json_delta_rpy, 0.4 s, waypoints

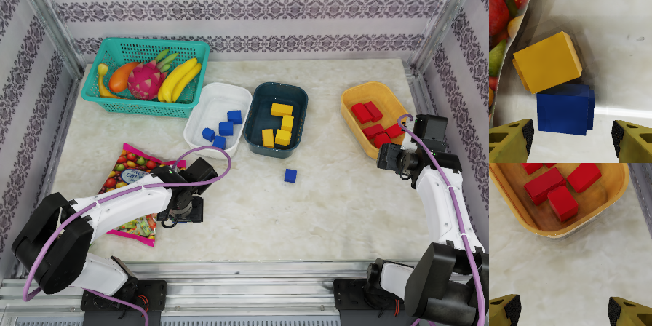R 299 -377 141, 53 -13 -83, -24 -97 0, 59. L 198 176 48, 20 13 -97, 2 -99 -13, 56. Camera -167 2 953, 49 1 -87, 0 -100 -1

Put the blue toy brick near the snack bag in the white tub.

{"right": {"position": {"x": 0.3, "y": 0.0, "z": 0.0}, "rotation": {"roll": -0.3, "pitch": -0.2, "yaw": -0.4}, "grip": 0.65}, "left": {"position": {"x": 0.9, "y": 5.3, "z": -20.1}, "rotation": {"roll": 0.9, "pitch": 1.0, "yaw": -1.5}, "grip": 0.62}}
